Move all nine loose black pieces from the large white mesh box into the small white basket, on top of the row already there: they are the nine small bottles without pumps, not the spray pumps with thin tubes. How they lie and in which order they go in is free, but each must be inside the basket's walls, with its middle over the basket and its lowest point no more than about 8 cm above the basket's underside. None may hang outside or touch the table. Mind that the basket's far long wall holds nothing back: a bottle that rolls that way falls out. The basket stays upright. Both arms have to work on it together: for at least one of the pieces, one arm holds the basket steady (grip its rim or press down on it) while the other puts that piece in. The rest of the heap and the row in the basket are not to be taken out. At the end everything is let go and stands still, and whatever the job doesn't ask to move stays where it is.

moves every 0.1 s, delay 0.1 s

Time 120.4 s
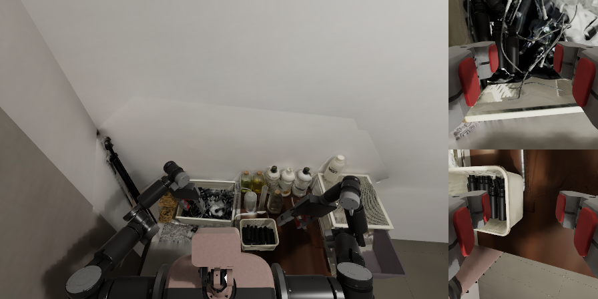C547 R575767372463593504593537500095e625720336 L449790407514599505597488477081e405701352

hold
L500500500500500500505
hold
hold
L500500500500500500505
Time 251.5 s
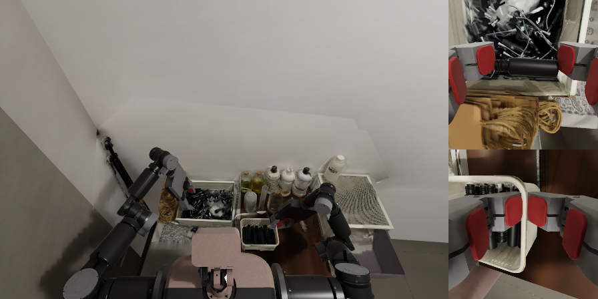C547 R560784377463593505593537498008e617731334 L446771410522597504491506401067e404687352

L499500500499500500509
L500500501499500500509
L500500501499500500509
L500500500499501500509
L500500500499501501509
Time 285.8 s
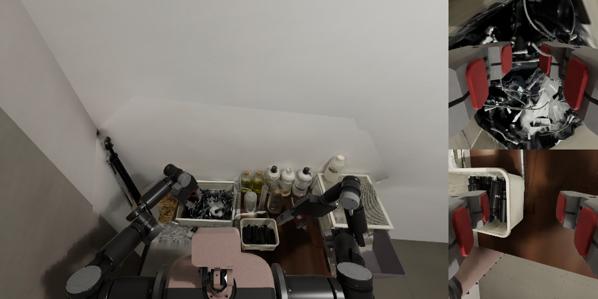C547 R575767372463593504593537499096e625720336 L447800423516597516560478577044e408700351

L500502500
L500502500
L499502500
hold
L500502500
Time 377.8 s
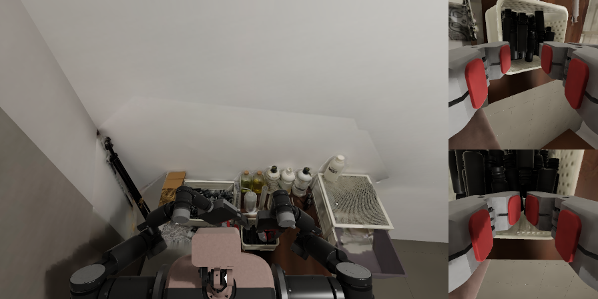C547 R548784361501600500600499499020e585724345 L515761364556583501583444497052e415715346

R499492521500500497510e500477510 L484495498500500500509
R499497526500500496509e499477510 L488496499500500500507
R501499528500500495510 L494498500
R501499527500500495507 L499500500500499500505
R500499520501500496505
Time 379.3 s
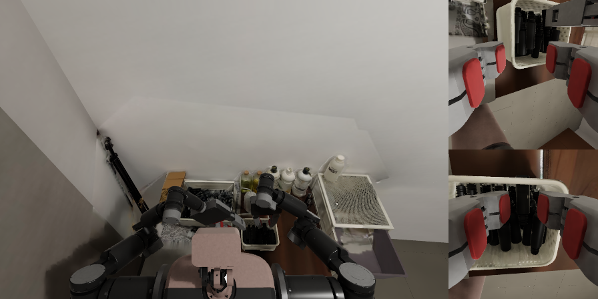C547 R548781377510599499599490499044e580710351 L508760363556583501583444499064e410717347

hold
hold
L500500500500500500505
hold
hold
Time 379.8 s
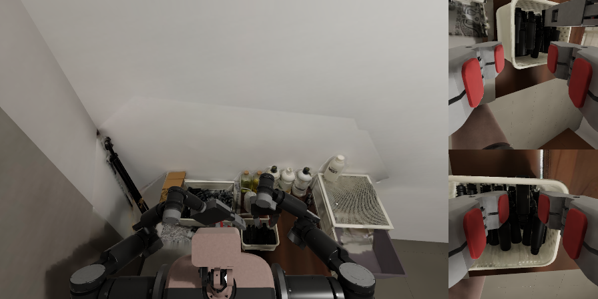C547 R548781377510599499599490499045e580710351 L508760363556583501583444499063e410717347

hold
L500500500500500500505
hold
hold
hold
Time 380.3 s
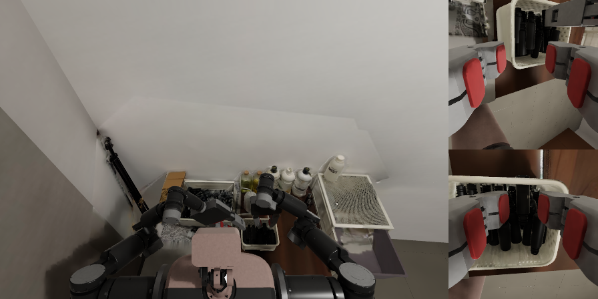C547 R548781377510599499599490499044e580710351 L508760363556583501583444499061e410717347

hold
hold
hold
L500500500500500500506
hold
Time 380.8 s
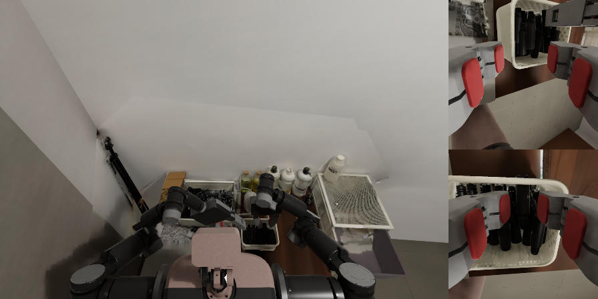C547 R548781377510599499599490499044e580710351 L508760363556583501583444499066e410717347

hold
hold
hold
hold
hold
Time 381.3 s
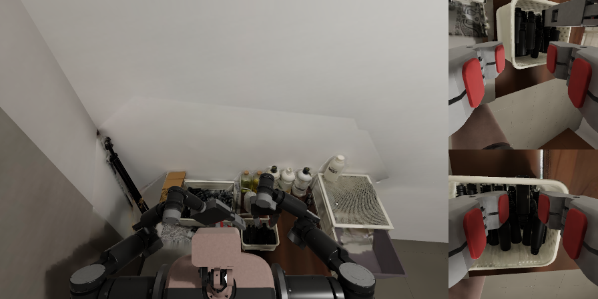C547 R548781377510599499599490499045e580710351 L508760363556583501583444499062e410717347

L499500500500500500505
hold
hold
hold
L500500500500500500505
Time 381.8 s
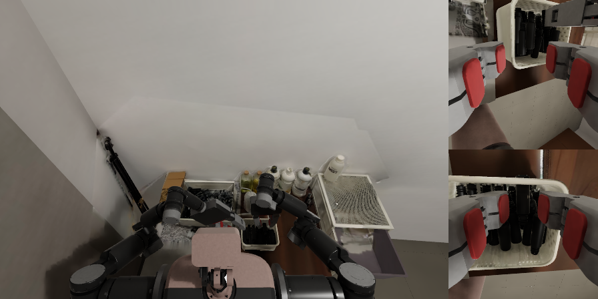C547 R548781377510599499599490499044e580710351 L508760363556583501583444498064e410717347

hold
hold
L500500500500500500505
hold
hold
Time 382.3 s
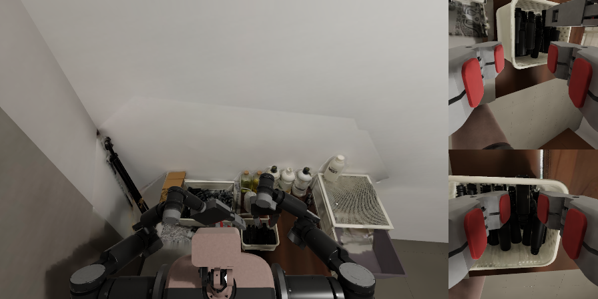C547 R548781377510599499599490499044e580710351 L508760363556583501583444498064e410717347

hold
L500500500500500500505
hold
hold
hold
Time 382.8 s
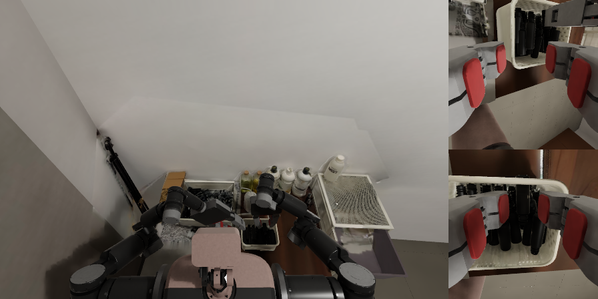C547 R548781377510599499599490499045e580710351 L508760363556583501583444498061e410717347

hold
hold
hold
hold
hold
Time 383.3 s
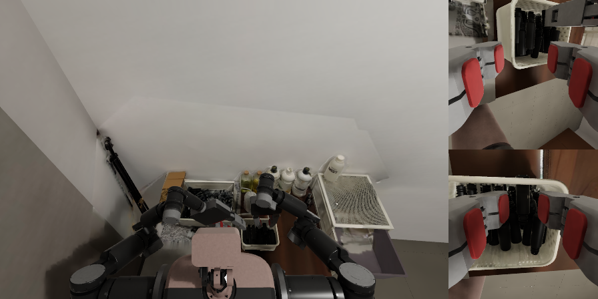C547 R548781377510599499599490499044e580710351 L508760363556583501583444498066e410717347

hold
hold
hold
hold
hold
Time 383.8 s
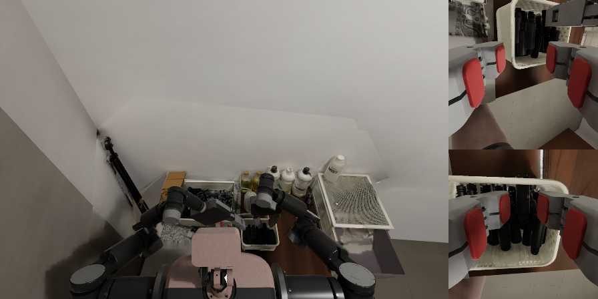C547 R548781377510599499599490499042e580710351 L508760363556583501583444498062e410717347

hold
hold
hold
hold
hold
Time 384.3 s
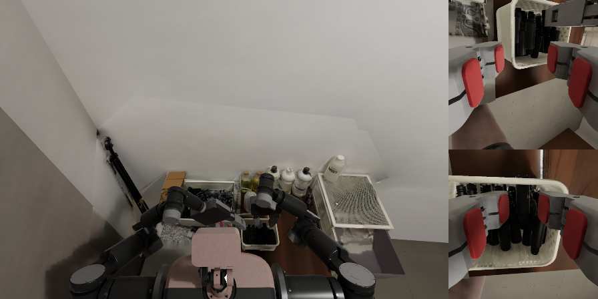C547 R548781377510599499599490499045e580710351 L508760363556583501583444498066e410717347

hold
hold
hold
hold
hold
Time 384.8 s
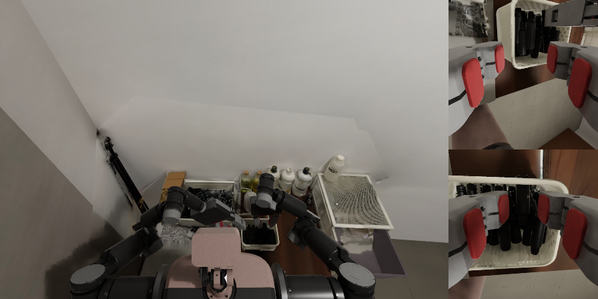C547 R548781377510599499599490499044e580710351 L508760363556583501583444498063e410717347

hold
hold
hold
hold
hold
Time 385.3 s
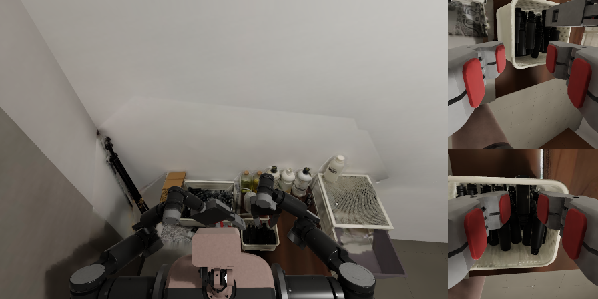C547 R548781377510599499599490499043e580710351 L508760363556583501583444498064e410717347

hold
hold
hold
hold
hold
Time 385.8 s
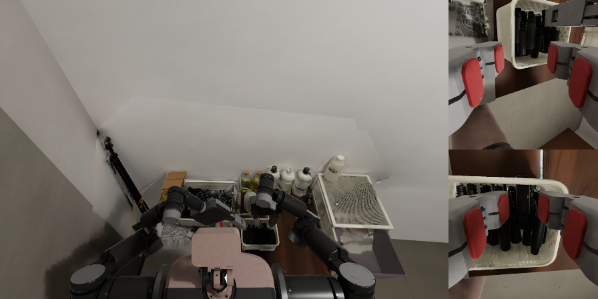C547 R548781377510599499599490499045e580710351 L508760363556583501583444498064e410717347

hold
hold
hold
hold
hold
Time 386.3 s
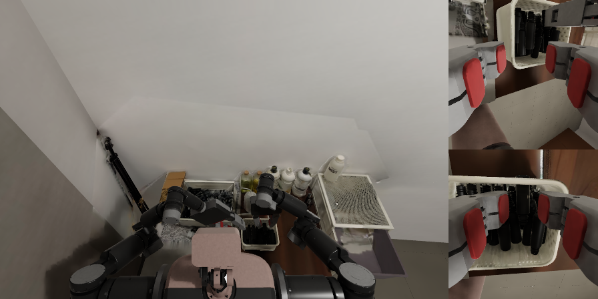C547 R548781377510599499599490499044e580710351 L508760363556583501583444498063e410717347

hold
hold
R500501500500501500493
R500502500500501500493
R500502500
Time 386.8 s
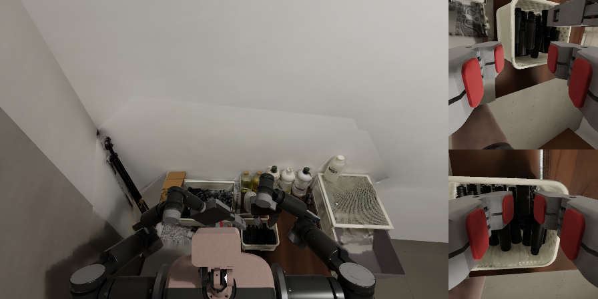C547 R548781377510599500599490499036e580710351 L508760363556583501583444498066e410717347

R500502500
R500502500
R501503500
R501503500
R500503500e496507497
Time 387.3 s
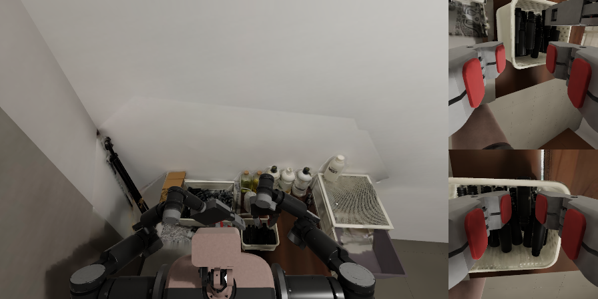C547 R547782378510599500599490499038e580710350 L508760363556583501583444498062e410717347

R500502500e495507497
R499503499
R500503500
R501503500
R501502500
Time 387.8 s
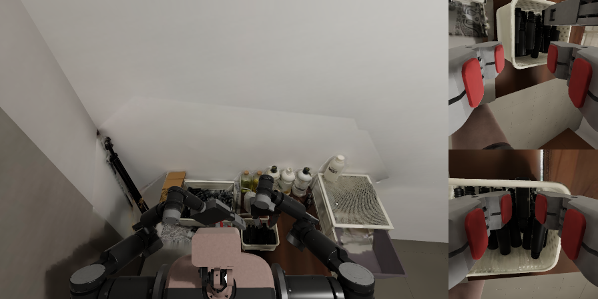C547 R548783378511599500599489499036e579712350 L508760363556583501583444498066e410717347

R500502500
R500503500
R500503500499500501500
R501503500
R501502500e497505498
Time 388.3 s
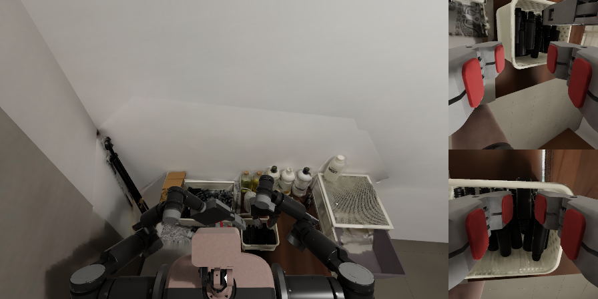C547 R548784378510600500600490499035e579713349 L508760363556583501583444498065e410717347

R500502500e495505497
R499503499
R500503499
R501502500
R501502500
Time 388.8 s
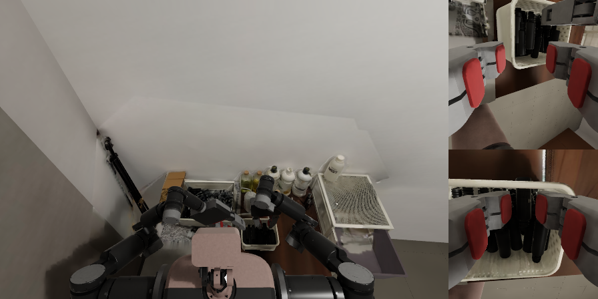C547 R548785378510600499600490499038e579715349 L508760363556583501583444498064e410717347

R500503500
R500503500
R501503500
R501503500
R501503500
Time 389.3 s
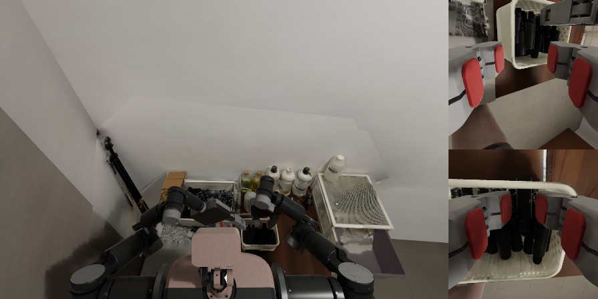C547 R548787378509600499600491499037e579715349 L508760363556583501583444498064e410717347

R500502500
R500502499
R501503499
R501503500
hold
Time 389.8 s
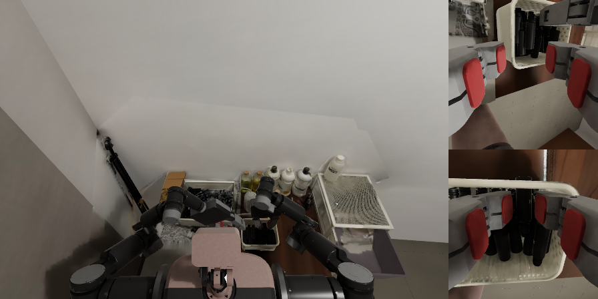C547 R548788378509600499600491499036e579716348 L508760363556583501583444498063e410717347

R500501500
R500502500
R500503500
R501503500e496505497
R501503500e496505497
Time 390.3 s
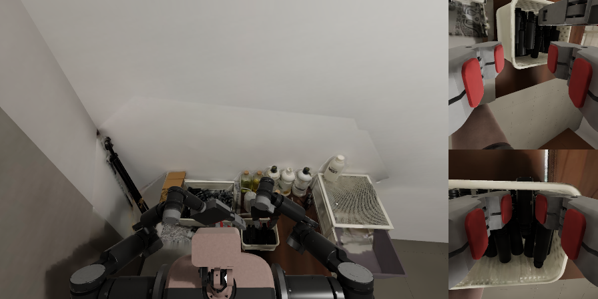C547 R548789378509600500600491499038e580717348 L508760363556583501583444498066e410717347

R499502499
R500502500
R500502500
R500503499
R500500500
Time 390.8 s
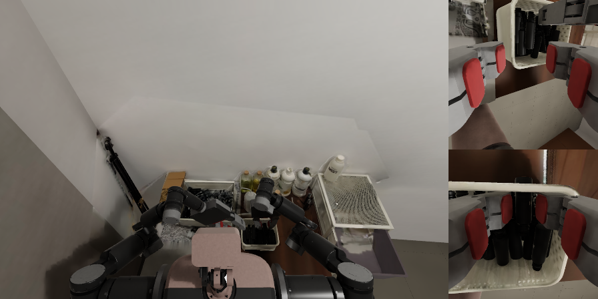C547 R548790378510600500600490499037e579718347 L508760363556583501583444498062e410717347

R500500500
R500500500
R500499499
R500498499
hold
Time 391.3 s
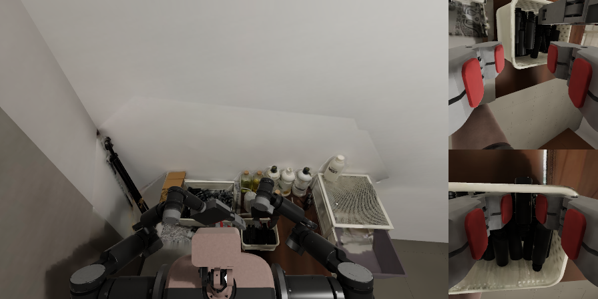C547 R548789378510600500600490499037e579718347 L508760363556583501583444498066e410717347

hold
hold
hold
hold
hold
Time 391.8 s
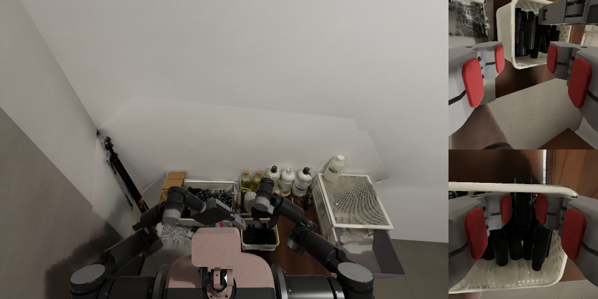C547 R548789378510600500600490499037e579718347 L508760363556583501583444498063e410717347

hold
R500501500500500500494
R500501500501500499494
R500502501501500499494
R500503500500500500494
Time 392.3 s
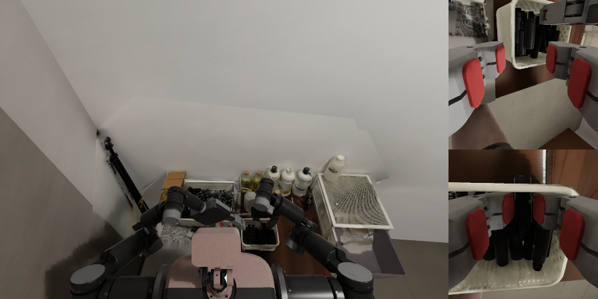C547 R548789378510600500599490498028e579718347 L508760363556583501583444498064e410717347

R500503500500500500494
R500503500
R500502500
R500502500
hold
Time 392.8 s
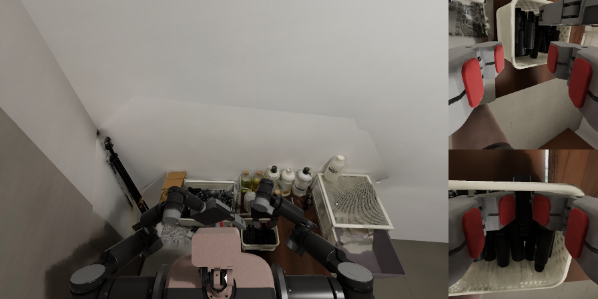C547 R548790378510600500600490498019e579719347 L508760363556583501583444498064e410717347

hold
hold
hold
hold
hold
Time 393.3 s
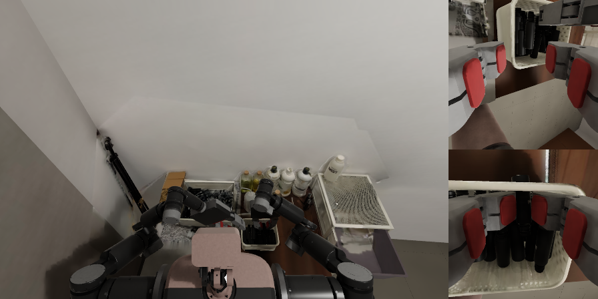C547 R548791378510600500600490498019e579719347 L508760363556583501583444498061e410717347

hold
hold
hold
hold
hold
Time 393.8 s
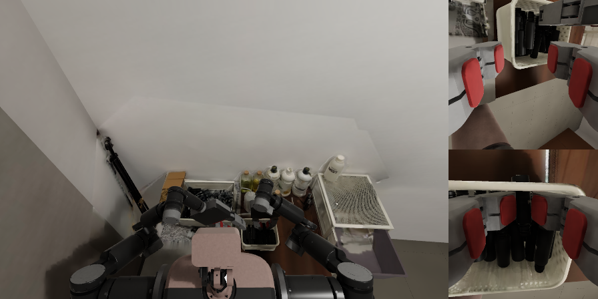C547 R548791378510600500600490498019e579719347 L508760363556583501583444498066e410717347

hold
hold
hold
hold
hold
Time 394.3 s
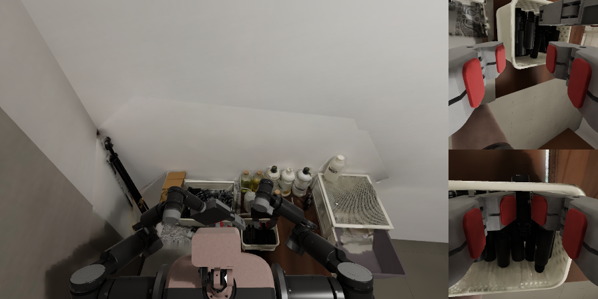C547 R548791378510600500600490498019e579719347 L508760363556583501583444498062e410717347

hold
hold
hold
hold
hold
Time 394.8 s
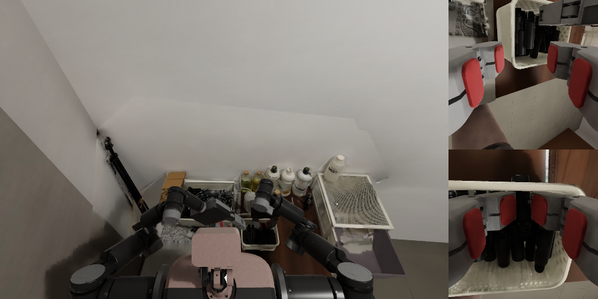C547 R548791378510600500600490498019e579719347 L508760363556583501583444498066e410717347

hold
hold
hold
hold
hold
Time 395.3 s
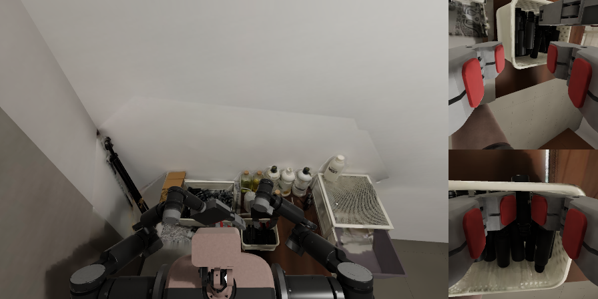C547 R548791378510600500600490498019e579719347 L508760363556583501583444498063e410717347

hold
hold
hold
hold
hold
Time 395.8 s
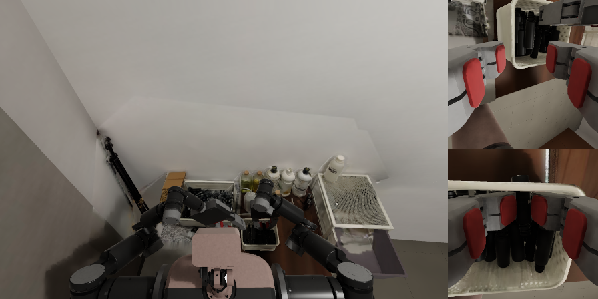C547 R548791378510600500600490498019e579719347 L508760363556583501583444498064e410717347

hold
hold
hold
hold
hold
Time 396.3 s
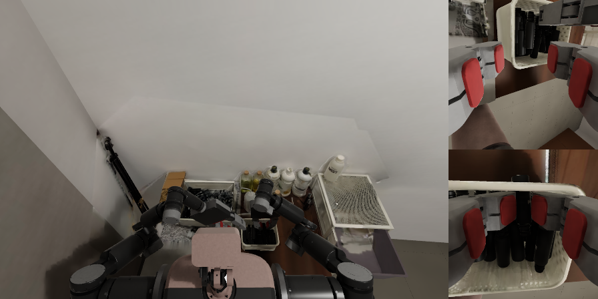C547 R548791378510600500600490498019e579719347 L508760363556583501583444498064e410717347

hold
hold
hold
hold
hold
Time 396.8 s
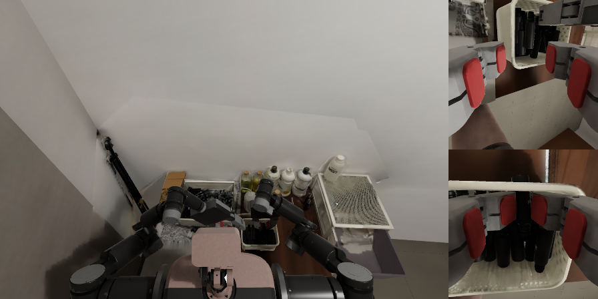C547 R548791378510600500600490498019e579719347 L508760363556583501583444498063e410717347

hold
hold
hold
hold
hold
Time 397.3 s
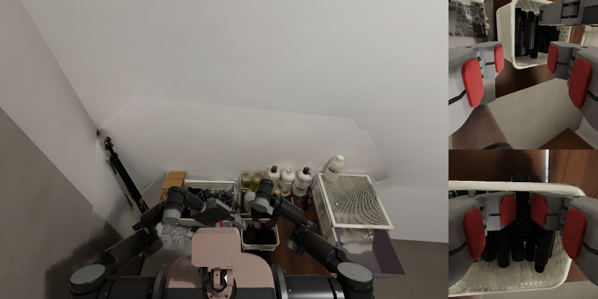C547 R548791378510600500600490498019e579719347 L508760363556583501583444498066e410717347

hold
hold
hold
hold
hold
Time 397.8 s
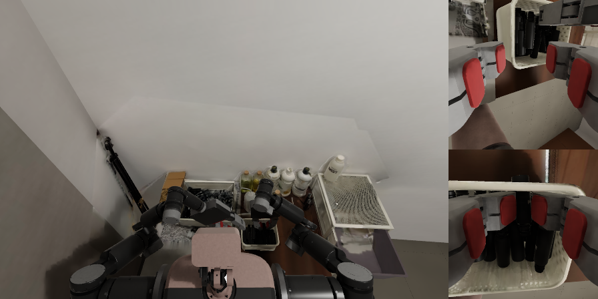C547 R548791378510600500600490498019e579719347 L508760363556583501583444498062e410717347

hold
hold
hold
hold
hold
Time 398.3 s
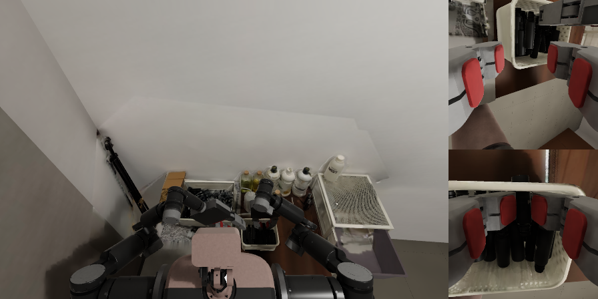C547 R548791378510600500600490498019e579719347 L508760363556583501583444498066e410717347

hold
hold
hold
hold
hold
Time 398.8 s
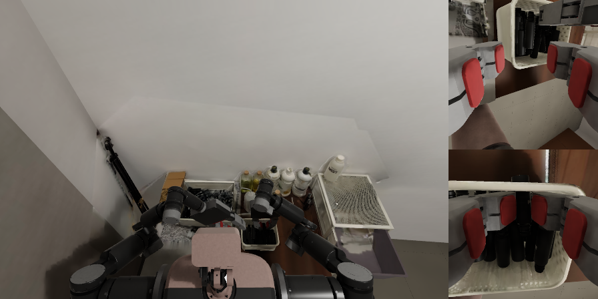C547 R548791378510600500600490498019e579719347 L508760363556583501583444498063e410717347

hold
hold
hold
hold
hold
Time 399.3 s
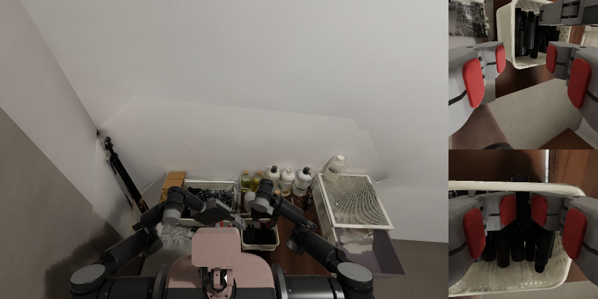C547 R548791378510600500600490498019e579719347 L508760363556583501583444498064e410717347

hold
hold
hold
hold
hold
